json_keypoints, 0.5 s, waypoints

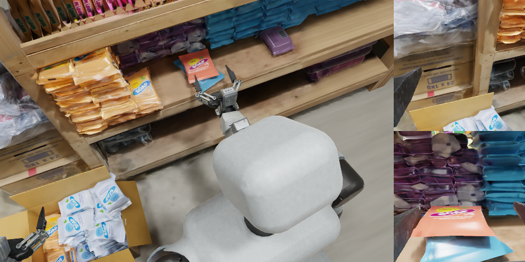R 457 -154 645, 98 -16 13, -16 -99 2, 100. L 300 455 686, 89 -37 -26, -39 -92 -2, 101. Camera -57 180 1458, 39 -22 -90, -49 -87 0
{"right": {"points": [339.3, -134.8, 629.5, 466.6, -94.6, 643.4, 446.9, -213.3, 646.4]}, "left": {"points": [193.0, 499.0, 717.3, 276.5, 398.8, 684.7, 323.6, 510.7, 687.2]}}

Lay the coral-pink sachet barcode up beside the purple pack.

{"right": {"points": [336.1, -113.3, 630.0, 464.3, -74.3, 641.6, 442.9, -193.8, 643.6]}}
